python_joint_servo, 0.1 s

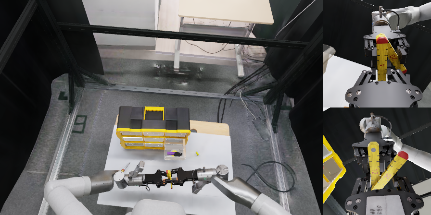R joints 49 65 -82 -110 -109 -3 -50, 269 -30 259, -13 97 -18, -92 -6 38, 38. L joints -48 50 106 -99 -78 -38 -38, 271 -26 231, 13 -97 20, -93 -4 37, 19. Camera 56 15 1346, 48 3 -87, 10 -99 2
right.servo_j([0.862, 1.141, -1.428, -1.913, -1.906, -0.054, -0.867])
right.gripper.move(0.038)
left.servo_j([-0.829, 0.873, 1.846, -1.732, -1.364, -0.668, -0.666])
left.gripper.move(0.019)

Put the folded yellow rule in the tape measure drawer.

right.servo_j([0.859, 1.147, -1.425, -1.910, -1.905, -0.041, -0.848])
right.gripper.move(0.000)
left.servo_j([-0.803, 0.880, 1.866, -1.711, -1.351, -0.684, -0.698])
